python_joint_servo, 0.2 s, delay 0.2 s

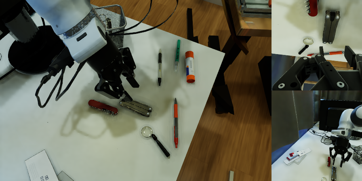R joints 16 76 48 -62 -16 113 -116, 576 -429 79, 25 50 -83, -94 32 -9, 44. Camera 811 -398 544, -46 -4 -89, -8 100 0
arm.servo_j([0.277, 1.320, 0.839, -1.087, -0.271, 1.966, -2.026])
arm.gripper.move(0.044)

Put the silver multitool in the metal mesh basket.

arm.servo_j([0.276, 1.334, 0.846, -1.055, -0.275, 1.967, -2.026])
